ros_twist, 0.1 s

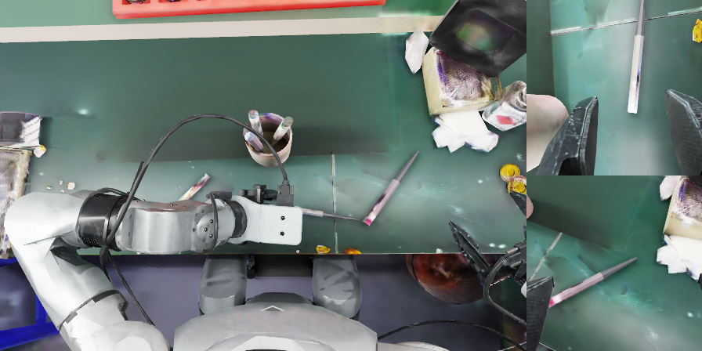R 164 -276 192, 74 32 -59, 40 -92 0, 82. L 171 -12 102, 11 -59 -80, -98 6 -18, 36. Camera 156 -9 701, 12 4 -99, -1 -100 -4

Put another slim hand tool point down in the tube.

right_twist: {linear: {x: 0.000, y: 0.000, z: 0.000}, angular: {x: 0.00, y: 0.00, z: 0.00}}
right_gripper: {position: 0.082}
left_twist: {linear: {x: 0.010, y: -0.007, z: -0.056}, angular: {x: 0.15, y: -0.07, z: -0.13}}
left_gripper: {position: 0.036}
